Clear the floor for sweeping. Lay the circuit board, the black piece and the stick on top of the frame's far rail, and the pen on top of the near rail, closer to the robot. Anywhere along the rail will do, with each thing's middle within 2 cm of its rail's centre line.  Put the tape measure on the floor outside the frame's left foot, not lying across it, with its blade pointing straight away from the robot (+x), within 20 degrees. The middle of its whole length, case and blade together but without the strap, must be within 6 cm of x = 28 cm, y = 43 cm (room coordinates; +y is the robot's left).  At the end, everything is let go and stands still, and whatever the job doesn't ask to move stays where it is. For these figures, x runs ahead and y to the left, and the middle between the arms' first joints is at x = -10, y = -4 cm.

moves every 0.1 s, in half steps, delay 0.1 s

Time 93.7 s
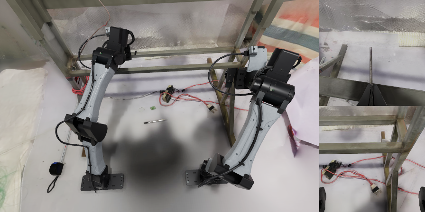C558 R570622362496557582600500504098 L449638411480556580597504522001

L492492494506500498499
L495490486506502496499
L495494486
L497500488
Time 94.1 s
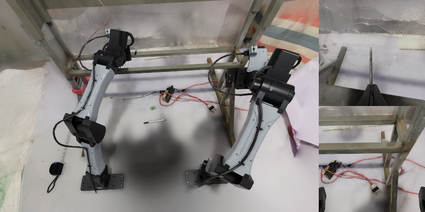C558 R570622362496557582600500504098 L449640413480554582597503522001

L498502494
L498502500498502498499
hold
hold
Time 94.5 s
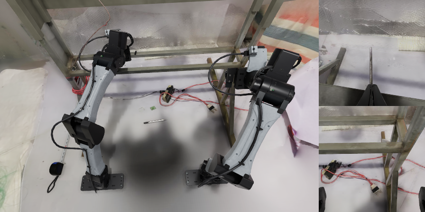C558 R570622362496557582600500504098 L449640413481553583598501522001

hold
hold
hold
L500500500500500500528
